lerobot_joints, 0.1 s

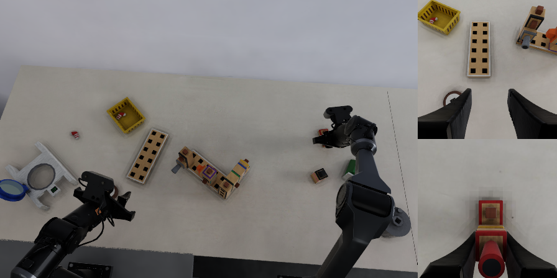R joints -15 132 -98 10 47 -33, 482 -429 32, 25 5 -97, 18 -98 0, 31. L joints -18 55 -26 1 27 0, 234 217 161, 58 -20 -79, -33 -94 -1, 44. Camera 71 -36 966, 39 2 -92, 6 -100 0
{"right_j1.pos": -14.8, "right_j2.pos": 131.8, "right_j3.pos": -97.7, "right_j4.pos": 10.1, "right_j5.pos": 47.4, "right_j6.pos": -33.5, "right_grip.pos": 31, "left_j1.pos": -17.8, "left_j2.pos": 55.2, "left_j3.pos": -26.2, "left_j4.pos": 0.6, "left_j5.pos": 27.0, "left_j6.pos": 0.0, "left_grip.pos": 44}

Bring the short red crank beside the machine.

{"right_j1.pos": -13.9, "right_j2.pos": 128.3, "right_j3.pos": -97.6, "right_j4.pos": 9.0, "right_j5.pos": 51.3, "right_j6.pos": -31.0, "right_grip.pos": 0, "left_j1.pos": -17.8, "left_j2.pos": 55.2, "left_j3.pos": -26.2, "left_j4.pos": 0.6, "left_j5.pos": 27.0, "left_j6.pos": 0.0, "left_grip.pos": 44}
